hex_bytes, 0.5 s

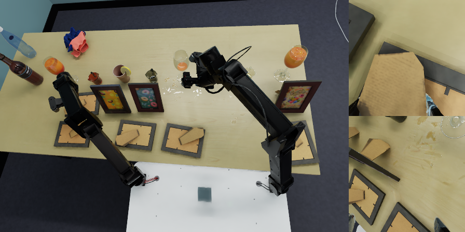R -31 721 393, -61 76 24, 79 57 22, 68. L -675 917 395, -49 85 -20, -41 -2 91, 61. Camera 943, -12 93 33, 99 13 0

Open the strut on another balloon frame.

80080080080080080037D79F7957C1800800800C7E
